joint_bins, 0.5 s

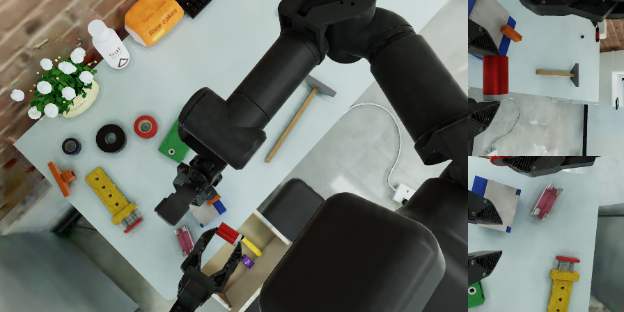R joints -77 -28 90 -121 -71 71 -5, 323 57 133, 9 35 -93, 99 4 11, 36. L joints 33 65 -23 -125 14 -6 -27, 178 71 101, 16 -88 -45, -99 -17 -1, 61. Camera 199 22 998, 11 -12 -99, -73 -69 0

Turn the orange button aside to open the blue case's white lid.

151 112 117 118 74 127 67 84 116 111 114 153 92 106 126 47
